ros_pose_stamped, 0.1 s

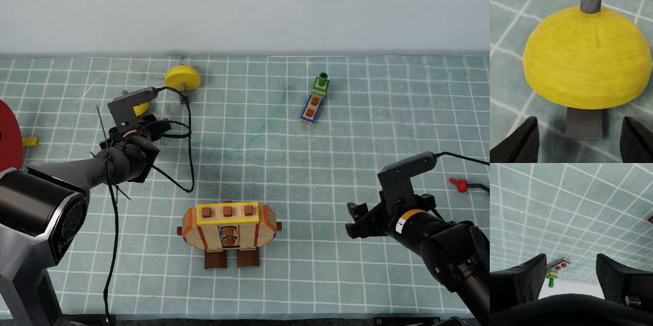R 225 -212 152, 54 20 -82, -35 94 0, 54. L 440 242 27, 67 26 -70, 37 -93 1, 46. Camera -7 -3 852, 40 0 -92, 1 -100 0
right_pose: {position: {x: 0.2252, y: -0.2120, z: 0.1517}, orientation: {x: -0.171, y: 0.938, z: 0.055, w: 0.295}}
right_gripper: {position: 0.0544}
left_pose: {position: {x: 0.4402, y: 0.2422, z: 0.0275}, orientation: {x: -0.904, y: -0.176, z: -0.382, w: 0.070}}
left_gripper: {position: 0.0464}

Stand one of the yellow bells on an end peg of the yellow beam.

right_pose: {position: {x: 0.2251, y: -0.2119, z: 0.1515}, orientation: {x: -0.171, y: 0.938, z: 0.055, w: 0.295}}
right_gripper: {position: 0.0557}
left_pose: {position: {x: 0.4490, y: 0.2430, z: 0.0210}, orientation: {x: -0.905, y: -0.172, z: -0.382, w: 0.069}}
left_gripper: {position: 0.0458}
